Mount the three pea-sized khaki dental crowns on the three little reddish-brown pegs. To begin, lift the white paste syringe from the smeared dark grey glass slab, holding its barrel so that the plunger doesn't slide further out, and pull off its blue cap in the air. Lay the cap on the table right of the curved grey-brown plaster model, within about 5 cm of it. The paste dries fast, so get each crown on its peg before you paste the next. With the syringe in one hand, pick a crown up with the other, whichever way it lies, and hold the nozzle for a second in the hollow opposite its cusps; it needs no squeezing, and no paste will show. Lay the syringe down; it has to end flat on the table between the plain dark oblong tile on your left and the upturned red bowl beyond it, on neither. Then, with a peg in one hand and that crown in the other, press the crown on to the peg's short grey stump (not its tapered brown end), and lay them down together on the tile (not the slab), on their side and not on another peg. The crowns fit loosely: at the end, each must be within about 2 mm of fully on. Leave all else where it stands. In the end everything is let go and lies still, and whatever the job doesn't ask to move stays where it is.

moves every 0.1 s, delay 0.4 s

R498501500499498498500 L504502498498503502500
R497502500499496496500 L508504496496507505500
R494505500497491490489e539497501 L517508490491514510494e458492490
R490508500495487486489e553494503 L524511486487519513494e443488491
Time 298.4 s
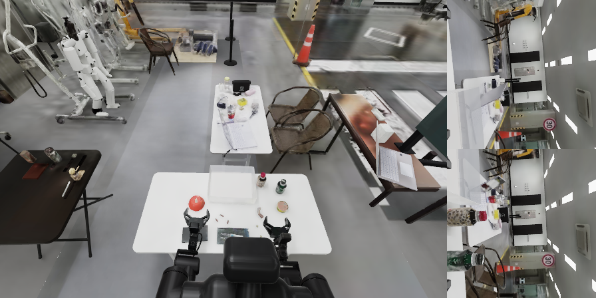C548 R581771372505492600600506495107e578754236 L468770384505492599599509495107e458757246

R487508500494482482482 L530511483485523516491
R485508501494480481488 L532512482484525517494
R487508501494481480483 L530511482484525517491
R487508501494481480488e542488516 L530510483484524517494
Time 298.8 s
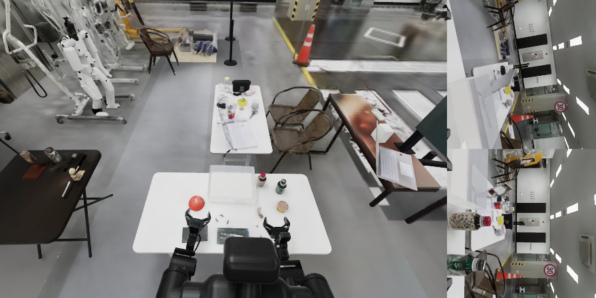C548 R579773372496496600600497504101e585754236 L473773382520502598596518480105e450755245

R486507501495481480482e540487520 L530508484485524516491
R486507502495480480488 L531508485486525516494
R486507502494480481483 L530509486486525517491
R488507502494481480488 L530508486485525517494
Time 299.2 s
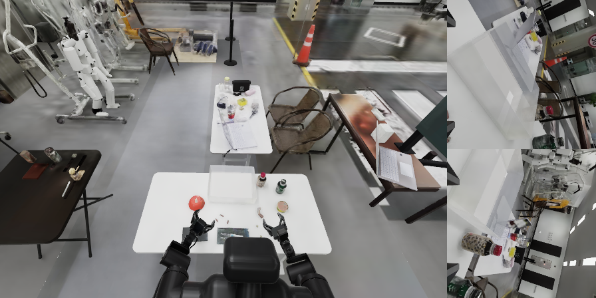C548 R573777372470512595591473532081e603750238 L485780374548534581576530442095e432750248

R487506502495481480482 L530507486485525516491
R487506503495481480488 L529507487486525516494
R487506504495481480483 L529510488486525517491
R487505504495481481488 L529511488486525517494
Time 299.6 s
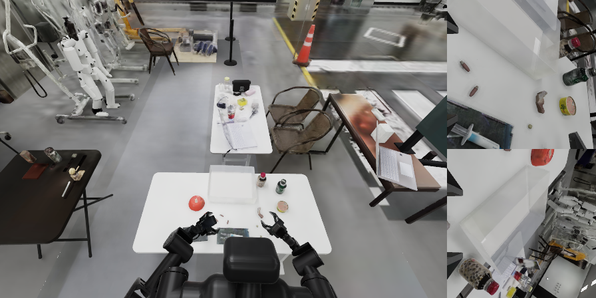C548 R566783372449536578563454562058e618744248 L499786364560567544537526411084e422746268

R489504504496483483485 L532521491489520514494
R491504505496485485490 L534532494491516511500
R494502504497490489491 L526530494495509506500
R497499505499494493500 L515521500499502502500
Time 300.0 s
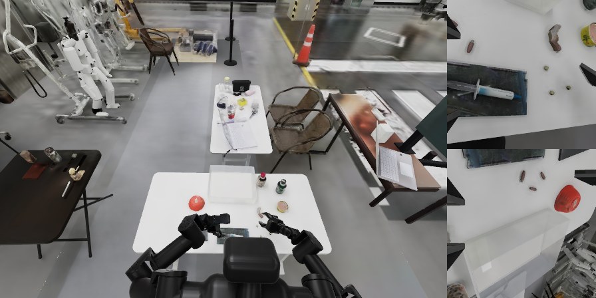C548 R561787372443556560533449579041e624741259 L509791357553584510501511401076e423743289

R499500502500497497500 L505512500
R500500502 L502504500
L500501500
hold
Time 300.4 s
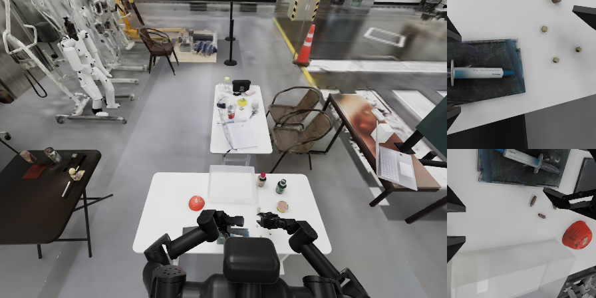C548 R557789372445571545507451587026e626739270 L520802354542591493483500402072e435742303

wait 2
L506505499500500500486
L512508499500500500486
L515516497500500500467
L515523498500500500474
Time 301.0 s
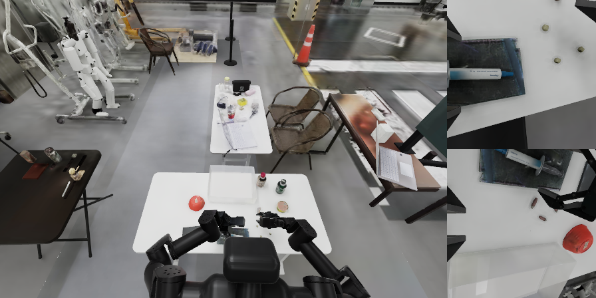C548 R557789373445571545506450586026e626738272 L521803354542591492483500402072e437743303

L509521497500500500482
L502514498500500500494
L499509499
L500507499
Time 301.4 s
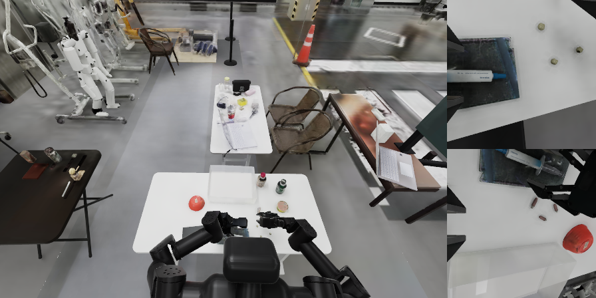C548 R557789373445571545506450586026e626738272 L525808354542591493483500401045e440744304

L501504499
L501503499
L501501499500500500467
L501501499499500500467
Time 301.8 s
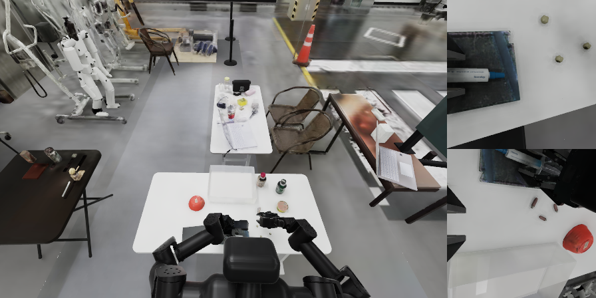C548 R557789373445571545506450586026e626738272 L527813353542591493483501401033e442746303

L500501499499500500480
L500500499500500500484
L500500499500500500484
L500500499500500500484
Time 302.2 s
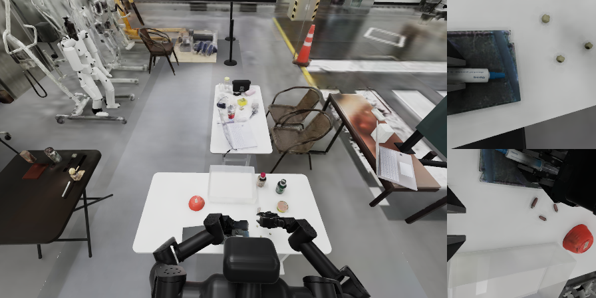C548 R557789373445571545506450586026e626738272 L527814353542591493483500401017e442746302

L499500500
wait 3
R495501500 L500491500
R490502500 L500481500
R475504500 L494465516501498500490
R464505501 L487454531501496500490
R457504500 L480457548502494499490
R457504501 L477467556502493499490
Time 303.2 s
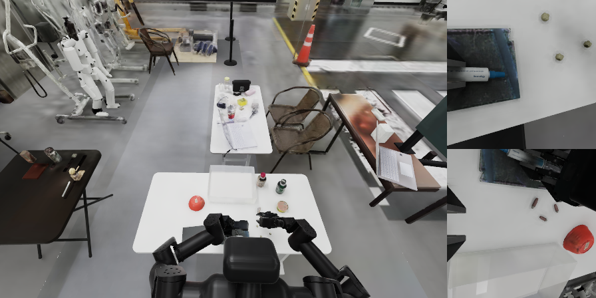C548 R557789373446571545505450586026e625739272 L527812352542591492483499401017e442745303

R468504500 L480479545501494500490
R479502500 L488484530501496500490
R491501501 L497491513
R495499500 L500495506
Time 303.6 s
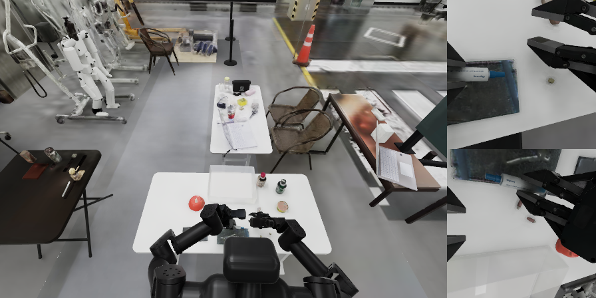C548 R542792374446571545506450586026e618744276 L520796367542591495490499400017e440740309

L501497502
L501498501
L501498501
hold
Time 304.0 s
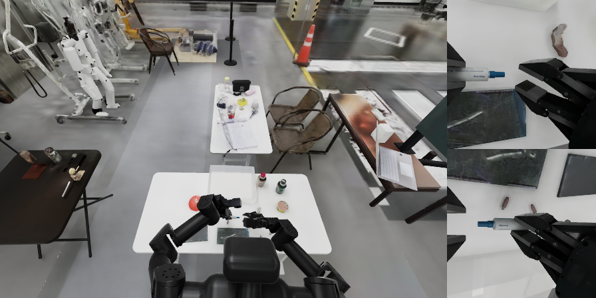C548 R537793374445571545505450586026e614746278 L517793375542591497494500400017e440737313

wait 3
R495500501
R490500501
R485500501
R484500501
R487500501
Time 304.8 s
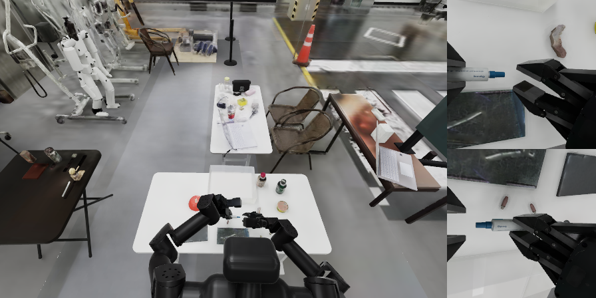C548 R536792374445571545506450586026e613746278 L517792375542591497494500400017e440737313

R490500501
R496501501500500500474
R499500500500500500474
R500500500500500500486
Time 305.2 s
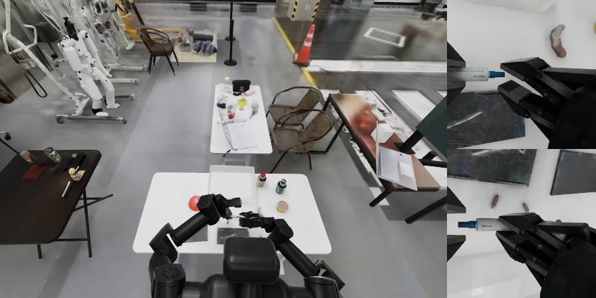C548 R531792375445571545506450586026e610747279 L517792375542591497494500400017e440737313

R500500500500500500493
R500500500500500500493
R500500500500500500493
R504500500
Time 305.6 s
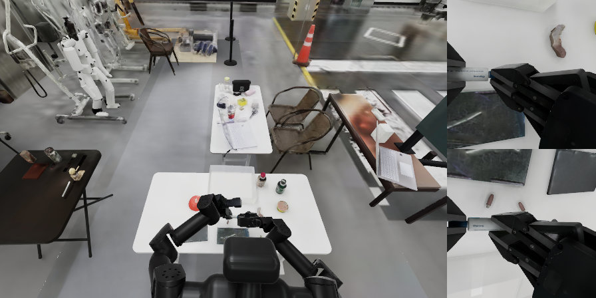C548 R529792375445571545506450586008e609748280 L517792375542591497494500400017e440737313

R507500500
R513500500
R517501500
R521502501 L497502501
R523503502 L495502502
R512502500
R505502499
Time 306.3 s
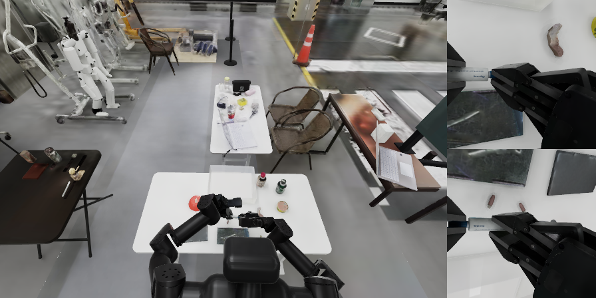C548 R531792374444570544505450586008e611747279 L518792374543590497493500400017e440737313

R502501499
R502501499
hold
hold
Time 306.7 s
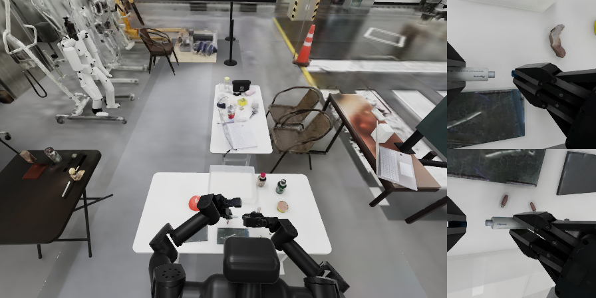C548 R537792375445571545506450586008e613746278 L517792375542591497493500400017e440737313

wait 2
R508500500 L499500499500501498490
R515500500 L498500498499502497490
R535503503497504500493 L495500496498504493490
R550505505493508502493 L494499494498506490490
R556510513487516503493 L487500493498507486490
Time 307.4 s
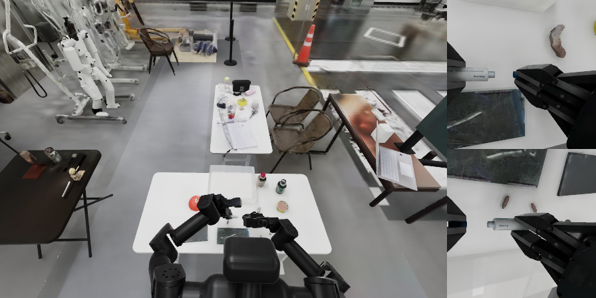C548 R538792374445570544506450586008e615745277 L517792375543590497493500400017e439737313

R553513519482522505493 L487499491497508483490
R546512522481524507493 L483500491496508483490
R543511523481524507493 L485499491497509483490
R540515524481524507493 L486500493497507485490
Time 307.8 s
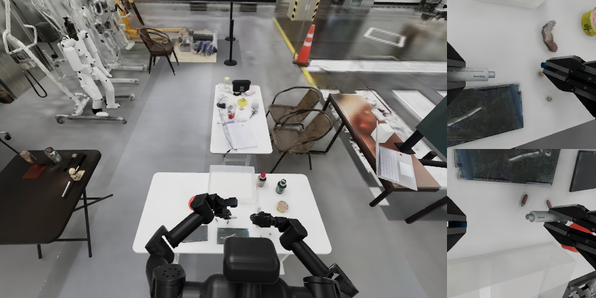C548 R555794376448573543518460590008e618743275 L515791373555583491484500401017e435738310

R539519525482523507493 L488500495497505488490
R520526519489514504493 L493500496499504492490
R504531513497505501493 L497500497500502495490
R495524505 L500499498499501497490
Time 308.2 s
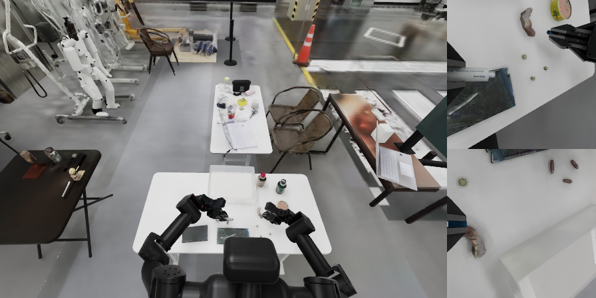C548 R572800382453579539548486587008e616744278 L510790370570569480473499404017e431738306

R497515501
R498507502
R498506501 L501498500
R498503501 L501498500
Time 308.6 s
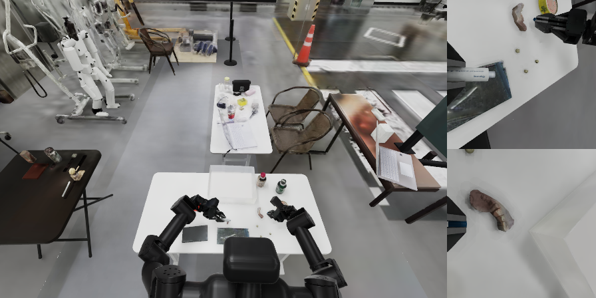C548 R580813387455582536562500578008e611744286 L507790369575561475469500405017e432739306

R498502501
R498501501
R498501500
R498501500
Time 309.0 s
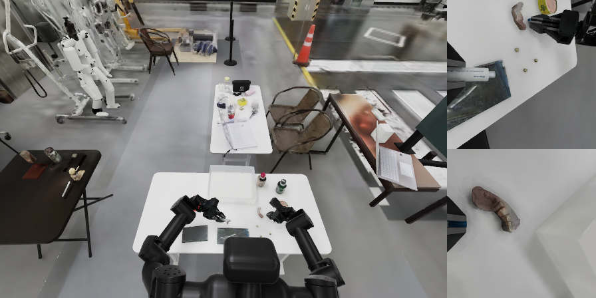C548 R580815388455582536563500578008e610745286 L507790369576560475468500405017e432739306

R498501500
R498501500
R499501499
hold
hold
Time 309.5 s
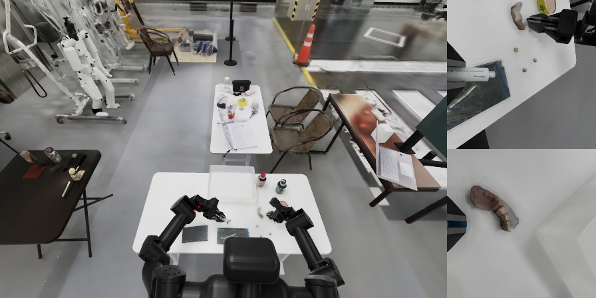C548 R580815388455582536562500578007e610745287 L507790369576560474468500405017e432739306

R500500499
R500499499
R500499499500500500515
R500499500500500500515
R501499500500500500512
hold
R502490499
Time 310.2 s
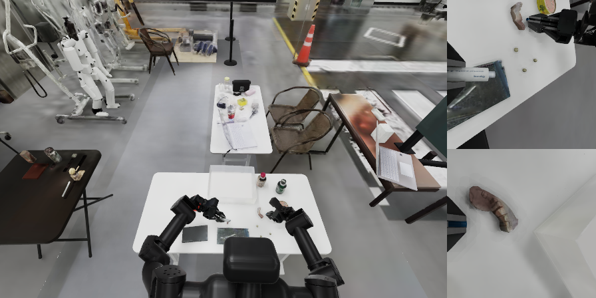C548 R580815388455582536562500578009e609745287 L507790369576560474468500405017e432739306

R504481497
R499473481500499499500
R491471465499497498500
R478483448498494497500
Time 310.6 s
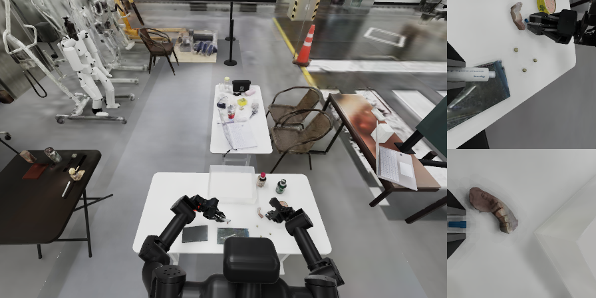C548 R579814387455582535562500578021e611745285 L507790369576560474468500405017e432739306

R471495439498493496500
R467504437497493497500
R469507440497493497500
R482514463498496498500
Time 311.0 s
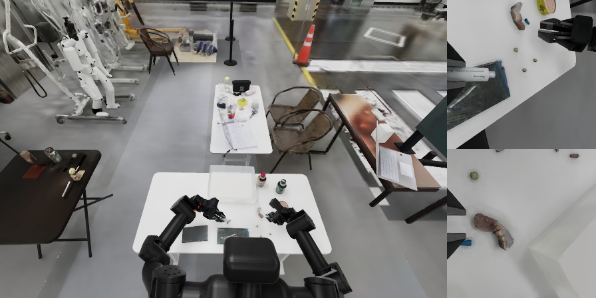C548 R575803376456584533560500580021e615745277 L507790369576560474468500405017e432739306

R493520484
R500513497
R500504499
hold
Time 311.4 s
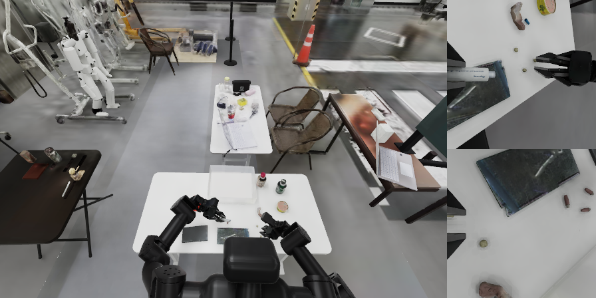C548 R563806355457586526553500585021e617746266 L507790369576560474468500405017e432739306

hold
R500500501500495498500
R500500501500490496500
R503500503500479492500
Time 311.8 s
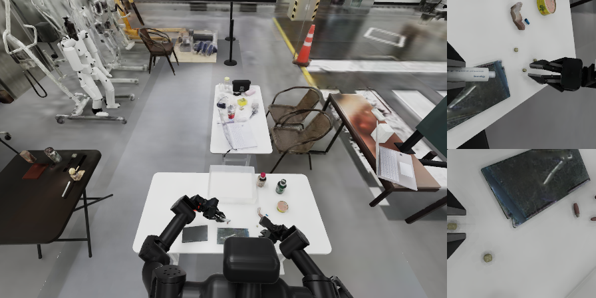C548 R563810354457587526553500585021e617746265 L507790369576560474468500405017e432739306

R504500504499469489500
R507500507500465486500
R507499509502463486500
R506500508503462486500
R506500508504462486500
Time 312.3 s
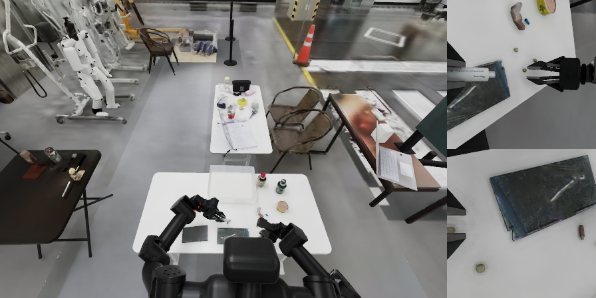C548 R562811352459591511525500597021e620742274 L507790369576560474468500405017e432739306

R505499508506462487500
R504499508507462488500
R503500507507465489500
R502500507508467490500
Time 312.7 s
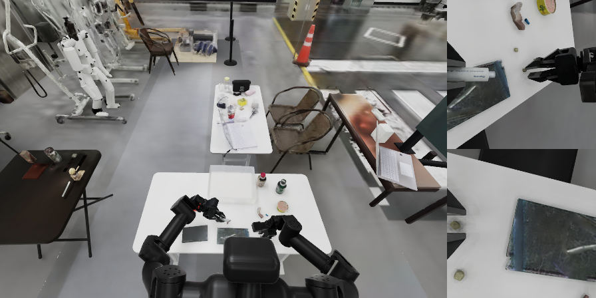C548 R563811353474597496476498597021e623735286 L507790369576560474468500405017e432739306

R502499505506476493500
R501498504503485496500
R500498503502493498500
R499499503
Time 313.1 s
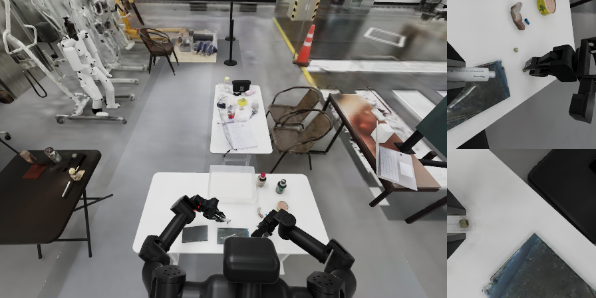C548 R565812355496600497425499566021e622730296 L507790369576560474468500405017e432739306

hold
hold
hold
hold
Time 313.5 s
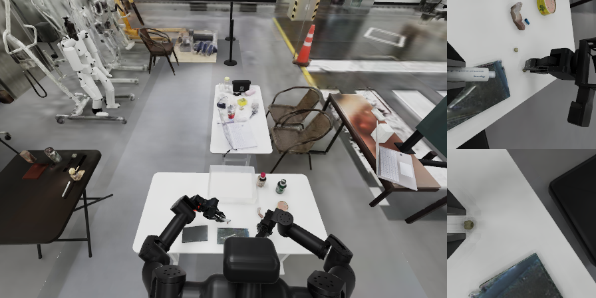C548 R565812356500600500417500555021e621729299 L507790369576560474468500405017e432739306

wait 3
R500502499
R500505499
R500508498
R500511497
R500510497
R500508497
R500505498
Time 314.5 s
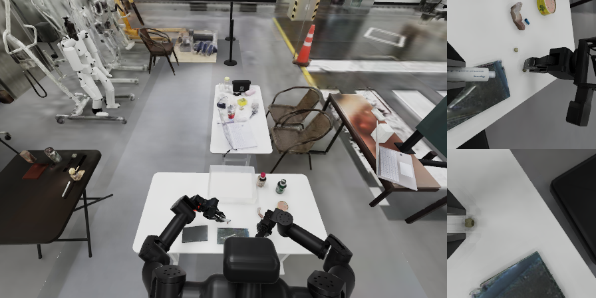C548 R565813357500600501417500555021e621729299 L507790369576560474468500405017e432739306

R500503498
R500502498499500500478
R500502498499500500478
R499501498499500500489
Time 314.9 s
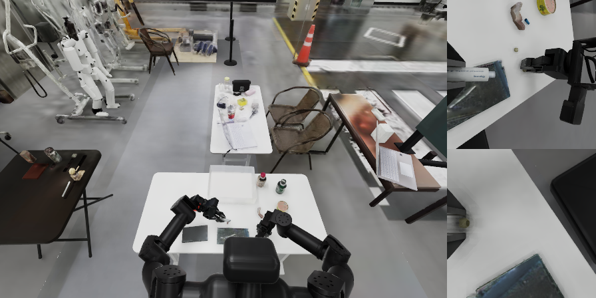C548 R565816357500600501417500555021e620730299 L507790369576560474468500405017e432739306

R499501497499500500490
R500501498500500501490
R500501498500500500490
R501501498
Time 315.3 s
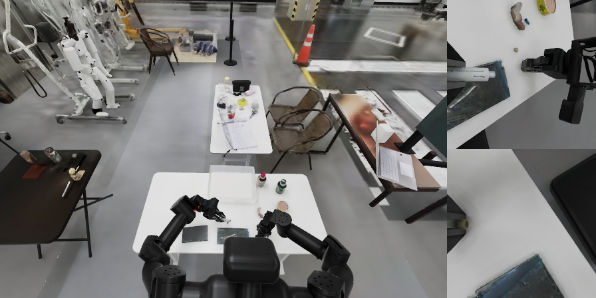C548 R565816357500600500417500556010e620730299 L507790369576560474468500405017e432739306

R501501498
hold
hold
hold
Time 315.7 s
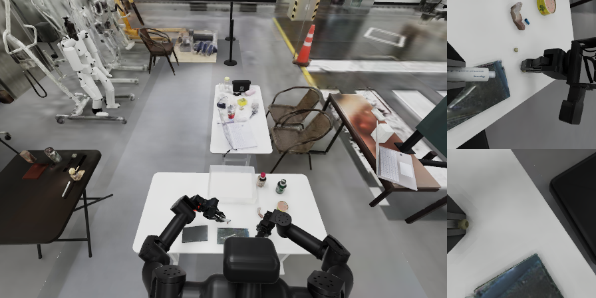C548 R565816356500600500417500556010e620730299 L507790369576560474468500405017e432739306

hold
R501492499 L501500499499499500490
R501483499 L502500499498497499490
R495468507507498507490 L504500498495493498490
R489457512514497513490 L506500496492490498490
R487462513520496518490 L508500495489488497490
R484472514523495521490 L509499494487485497490
R486479511523494521490 L510499494486484496490
